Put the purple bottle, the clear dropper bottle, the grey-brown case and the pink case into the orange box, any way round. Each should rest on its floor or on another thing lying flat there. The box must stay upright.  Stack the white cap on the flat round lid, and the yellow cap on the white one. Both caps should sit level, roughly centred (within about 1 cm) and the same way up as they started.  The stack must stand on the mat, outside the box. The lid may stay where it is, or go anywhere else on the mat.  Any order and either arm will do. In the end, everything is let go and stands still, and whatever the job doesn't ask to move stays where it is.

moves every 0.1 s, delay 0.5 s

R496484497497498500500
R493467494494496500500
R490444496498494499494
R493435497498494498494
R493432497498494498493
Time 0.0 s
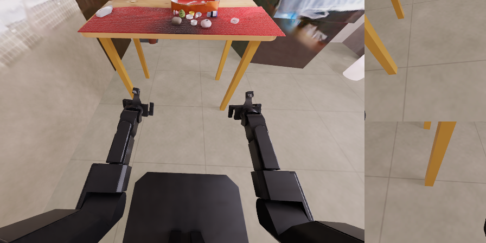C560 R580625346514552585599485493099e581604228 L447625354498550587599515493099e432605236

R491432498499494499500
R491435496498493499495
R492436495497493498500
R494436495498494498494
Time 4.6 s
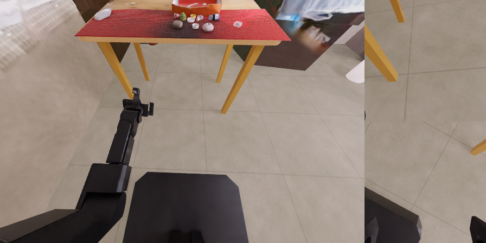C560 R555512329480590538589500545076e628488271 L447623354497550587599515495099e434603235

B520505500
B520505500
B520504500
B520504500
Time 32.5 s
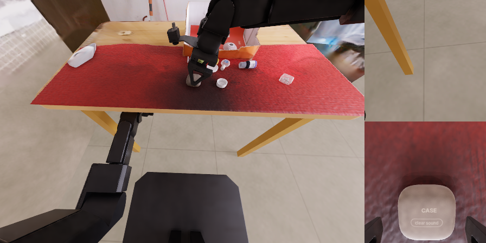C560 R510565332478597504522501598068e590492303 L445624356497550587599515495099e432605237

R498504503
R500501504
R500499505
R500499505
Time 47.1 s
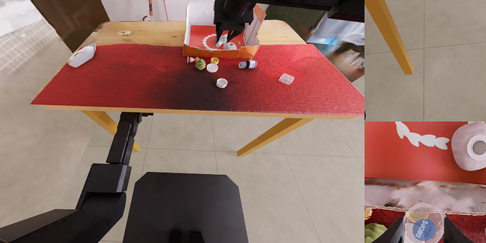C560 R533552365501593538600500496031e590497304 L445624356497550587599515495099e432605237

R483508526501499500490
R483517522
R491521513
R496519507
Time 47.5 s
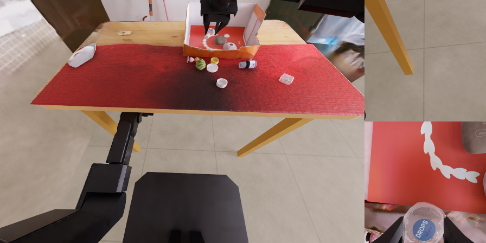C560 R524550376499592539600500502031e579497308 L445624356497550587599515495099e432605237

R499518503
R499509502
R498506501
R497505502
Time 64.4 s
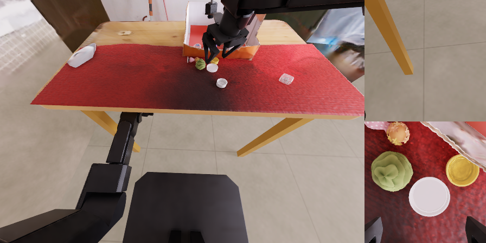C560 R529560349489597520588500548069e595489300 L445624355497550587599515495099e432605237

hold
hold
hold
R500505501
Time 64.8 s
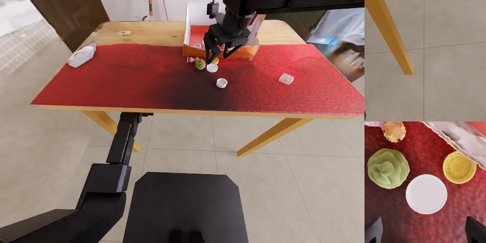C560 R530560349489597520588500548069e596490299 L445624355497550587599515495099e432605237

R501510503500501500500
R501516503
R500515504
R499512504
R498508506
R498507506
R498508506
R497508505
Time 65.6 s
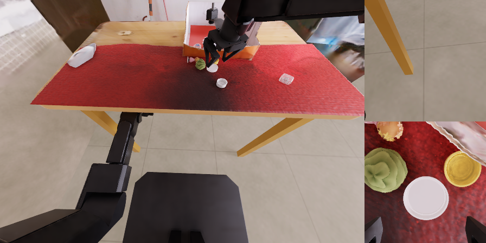C560 R530564349489598519588500548069e596491300 L445624355497550587599515495099e432605237

R496508505
R495505504
R495502503
R494500503
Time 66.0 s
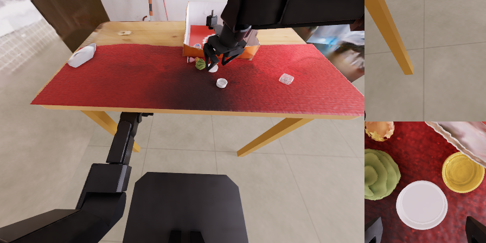C560 R530567350489598519588501547069e596494301 L445624355497550587599515495099e432605237

R494500503
R494500503
R494500503
R496500502
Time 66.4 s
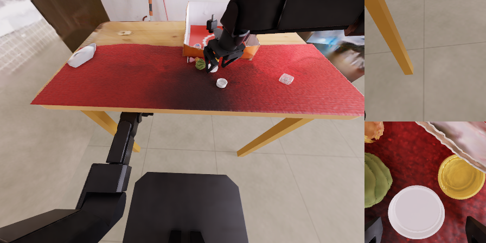C560 R531570350489598519589501546069e596495301 L445624355497550587599515495099e432605237

R498500501
hold
hold
hold
hold
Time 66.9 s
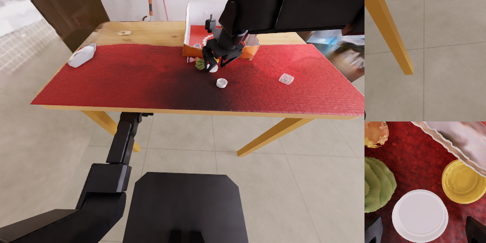C560 R530570351489598519588500547069e595495302 L445624355497550587599515495099e432605237

hold
R500500500500500500460
R500500500500500500460
R500500500500500500474
R500500500500500500489
R500500500500500500489
R500500500500500500489
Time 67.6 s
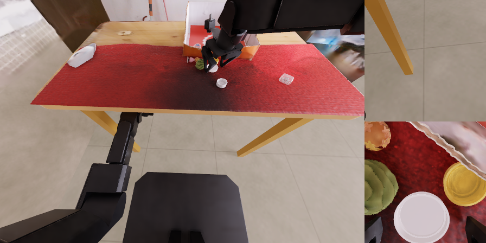C560 R530570351489598519588500547062e594495302 L445624355497550587599515495099e432605237

R500495500
R500490500
R501479500
R502469500
R512468495
R523475488
R534486480
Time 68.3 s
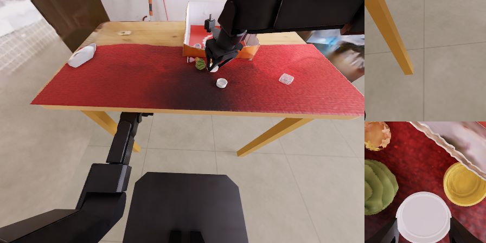C560 R530570351490598519588500547040e595495302 L445624355497550587599515495099e432605237

R536492479
R522494485e526503484
R517501487e521507488
R514506487
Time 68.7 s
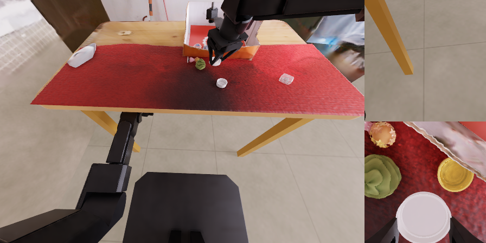C560 R531562350491598520588499547040e596491299 L445624355497550587599515495099e432605237

R519511485
R513512490
R506513494
R503514494
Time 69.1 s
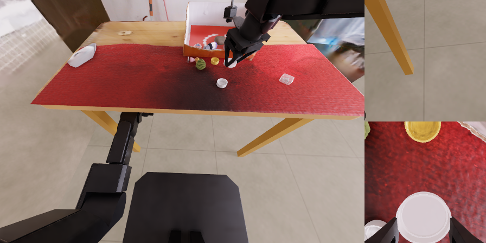C560 R542560344491598520588499547040e607490293 L445624356497550587599515495099e432605237

R503511495
R503508495
R503508496
R503509496
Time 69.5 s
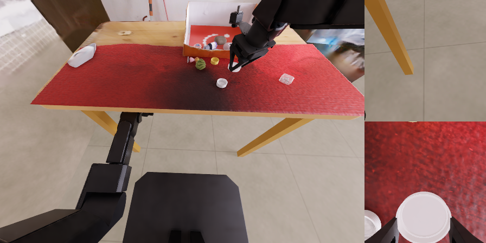C560 R546563342490597520588500547040e611492290 L445624355497550587599515495099e432605237

R503509496
R503506496
R502503496
R502501497
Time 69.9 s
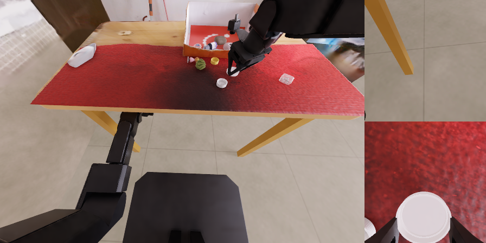C560 R546567341490597520588500547040e611494291 L445624355497550587599515495099e432605237

R502501497
R502501497
R502501497
R502501497
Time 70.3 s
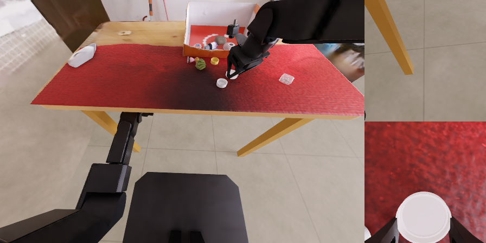C560 R546569341490597520588500547040e611496291 L445624355497550587599515495099e432605237

R502501498
R503500499
R503500499
hold
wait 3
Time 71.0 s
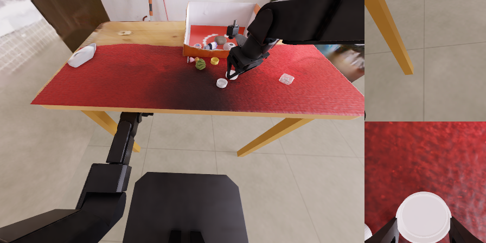C560 R546570340490597520588500547040e611496291 L445624355497550587599515495099e432605237

R500500500500500500520
R500500500500500500520
R500500500500500500514
hold
hold
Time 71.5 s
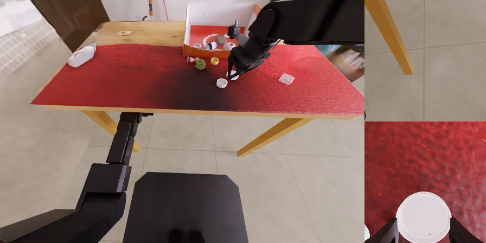C560 R546570340489597520588500547040e612496291 L445624355497550587599515495099e432605237

hold
hold
R500495499
R500490498
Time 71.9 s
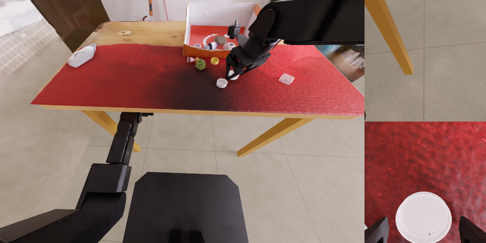C560 R546570340489597520588500547058e612496291 L445624355497550587599515495099e432605237

R501479497499499500500
R502469497499498499500
R494463496498495497500
R485465491494492496500
R475478490494492496500
R469487494497493496500
R472493495497494497500
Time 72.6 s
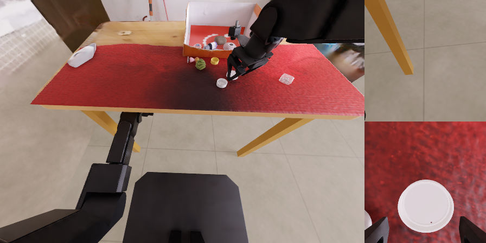C560 R547567338491598516588500548058e612494290 L445624355497550587599515495099e432605237

R482493499499496499500
R487496503500498499500e483485504
R489499503e483485504
R490500503501498497500
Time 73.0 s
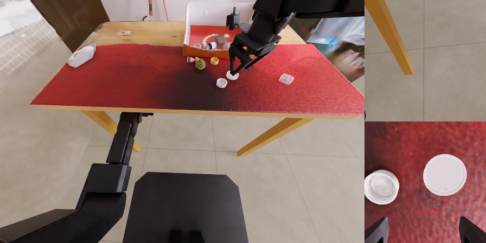C560 R544559332496600505583501555058e609488290 L445624355497550587599515495099e432605237

R490502501
R491503501500499499500
R491503501499498499500
R491505500e486494505
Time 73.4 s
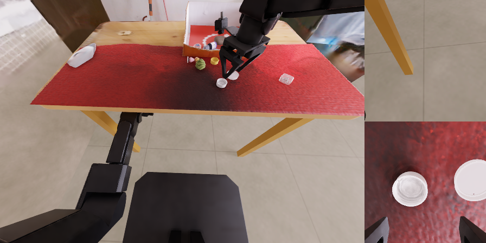C560 R538560330497600501581502559058e604486293 L445624355497550587599515495099e432605237

R491505501e486494505
R494501502
R494495504
R495495504
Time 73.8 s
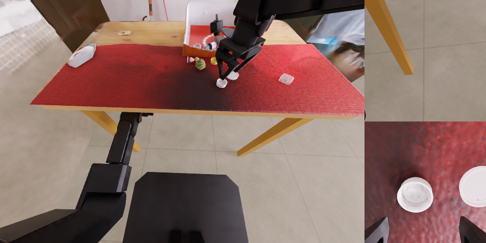C560 R536561330499600501580500560058e600484295 L445624355497550587599515495099e432605237

R495495504
R496496503
R498498502
hold
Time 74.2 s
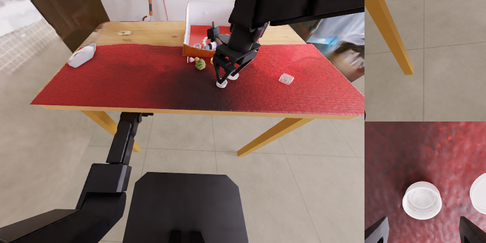C560 R535564329499600499579501561058e598484296 L445624355497550587599515495099e432605237

hold
hold
hold
hold
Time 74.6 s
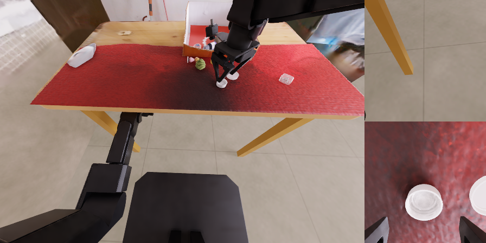C560 R534562330499600500579501561058e597483296 L445624355497550587599515495099e432605237

hold
R499506500
R499510500
R500513499
R500514499
R501515499
R500514498
R500514499499499499500
R500514498
